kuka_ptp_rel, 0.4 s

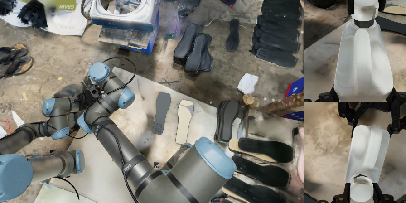R joints -39 -92 -111 -69 89 -72, 401 -22 184, 0 0 -100, 83 56 0, 36. L joints -76 -89 -154 -16 42 76, 375 57 99, 30 -71 -64, -92 -38 0, 64. Camera 162 -265 1111, 23 7 -97, 11 -99 -4

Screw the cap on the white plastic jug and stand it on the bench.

R: PTP_REL {A1 0.02, A2 -0.55, A3 -0.94, A4 1.49, A5 0.07, A6 1.25}
R: GRIP(0.0)
L: GRIP(24.4)
